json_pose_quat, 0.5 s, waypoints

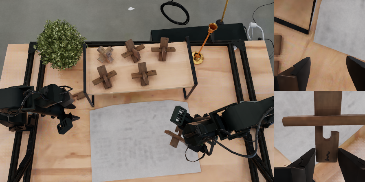R -44 -143 146, 19 41 -89, 37 81 45, 28. L 25 251 80, 5 -55 -84, -90 -39 20, 45. Camera -201 26 926, 35 -2 -94, -2 -100 1
{"right": {"position": [-0.044, -0.143, 0.146], "rotation": [0.049, 0.206, 0.951, 0.224], "gripper": 0.028}, "left": {"position": [0.025, 0.251, 0.080], "rotation": [0.229, 0.817, -0.501, 0.171], "gripper": 0.045}}

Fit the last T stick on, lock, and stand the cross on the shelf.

{"right": {"position": [-0.039, -0.151, 0.145], "rotation": [0.043, 0.141, 0.955, 0.256], "gripper": 0.000}, "left": {"position": [0.043, 0.273, 0.070], "rotation": [0.148, 0.818, -0.537, 0.141], "gripper": 0.046}}
